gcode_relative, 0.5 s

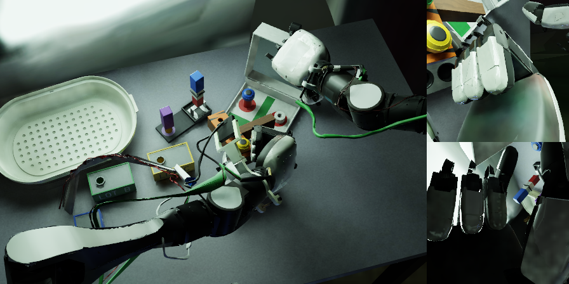R 511 -217 145, 15 23 -96, -94 -25 -21, 31, tips 41 101 69, 45 45 74, 24 75 5, 38 73 -10, 51 70 -25. L 430 -62 100, 46 17 -87, 14 -98 -11, 37, tips 34 -100 76, 37 -37 79, 22 -73 12, 37 -72 -1, 51 -71 -14. Camera -18 164 1008, 46 -17 -87, -35 -94 0

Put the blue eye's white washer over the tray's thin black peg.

T1 G91 G1 X40.6 Y-15.4 Z34.9 A-3.7 B-0.2 C17.7 S39.0
T1 M100 (index) 0.0 -1.0 0.3
T2 G91 G1 X32.0 Y-51.7 Z-4.8 A-3.5 B-0.6 C17.2 S18.8
